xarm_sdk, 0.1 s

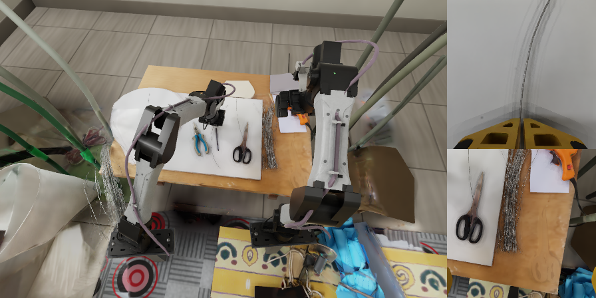R 276 -276 309, 45 -1 -89, -1 -100 0, 94. L 475 -30 22, 40 -14 -90, -33 -94 0, 1. Camera -189 -33 878, 52 -2 -85, -6 -100 -1
right.set_servo_cartesian([275.7, -275.7, 308.6, 179.8, -27.0, -0.5])
right.set_gripper_position(850)
left.set_servo_cartesian([475.0, -30.4, 22.0, 179.9, -25.3, -19.1])
left.set_gripper_position(8)

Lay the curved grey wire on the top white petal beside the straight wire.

right.set_servo_cartesian([275.8, -275.6, 308.9, 179.8, -27.1, -0.4])
left.set_servo_cartesian([485.9, -19.2, 79.1, 178.2, -31.2, -17.4])
left.set_gripper_position(0)
